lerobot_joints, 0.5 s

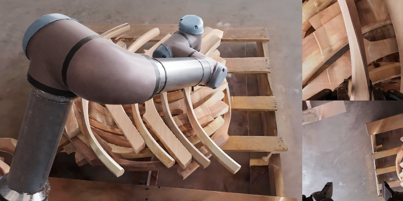R joints 45 -127 110 -94 -71 -42, 372 -362 642, 47 0 -88, -2 100 -2, 87. L joints 71 -49 86 -127 -90 -35, 695 213 206, 0 0 -100, -30 95 0, 35. Camera 6 13 1077, 53 28 -80, 39 -92 -7
{"right_j1.pos": 45.5, "right_j2.pos": -126.6, "right_j3.pos": 110.0, "right_j4.pos": -93.8, "right_j5.pos": -71.1, "right_j6.pos": -42.0, "right_grip.pos": 99, "left_j1.pos": 71.3, "left_j2.pos": -49.1, "left_j3.pos": 86.5, "left_j4.pos": -126.6, "left_j5.pos": -90.1, "left_j6.pos": -35.3, "left_grip.pos": 40}

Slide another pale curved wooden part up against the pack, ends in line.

{"right_j1.pos": 45.5, "right_j2.pos": -126.6, "right_j3.pos": 110.0, "right_j4.pos": -93.8, "right_j5.pos": -71.1, "right_j6.pos": -42.0, "right_grip.pos": 99, "left_j1.pos": 74.6, "left_j2.pos": -48.5, "left_j3.pos": 85.2, "left_j4.pos": -125.9, "left_j5.pos": -90.0, "left_j6.pos": -28.8, "left_grip.pos": 0}
